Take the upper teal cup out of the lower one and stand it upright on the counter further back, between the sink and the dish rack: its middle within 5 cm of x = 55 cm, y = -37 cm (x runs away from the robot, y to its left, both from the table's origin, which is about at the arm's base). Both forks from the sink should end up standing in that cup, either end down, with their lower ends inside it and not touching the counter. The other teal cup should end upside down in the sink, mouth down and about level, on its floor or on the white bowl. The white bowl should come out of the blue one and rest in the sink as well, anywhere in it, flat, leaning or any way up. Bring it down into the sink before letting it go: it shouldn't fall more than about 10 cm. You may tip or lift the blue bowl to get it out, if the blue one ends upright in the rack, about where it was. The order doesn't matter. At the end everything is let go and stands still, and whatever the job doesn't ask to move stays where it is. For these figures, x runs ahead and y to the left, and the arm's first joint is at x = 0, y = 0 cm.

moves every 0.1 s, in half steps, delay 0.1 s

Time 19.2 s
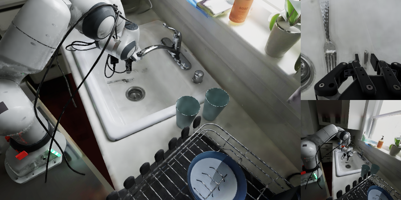C555 R465730469486598514491484598030e450581387

R505514509503498496472
R505508505500498498482
R505498497498498498490
R505498495498498498490
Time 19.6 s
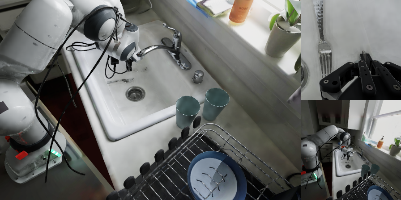C555 R465732471487598516490482598010e450583387

R505498493498500498490
R505498493
R505498493
R505498493
R505498493
R503486490
R500474486
R495442479
R488412472
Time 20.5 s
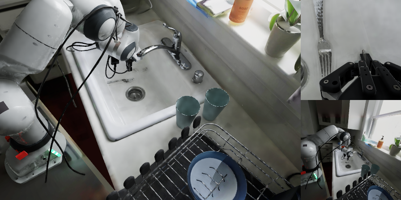C555 R466731471487598517490482598010e450582387

R484406469
R481410465
R479434467
R478458469
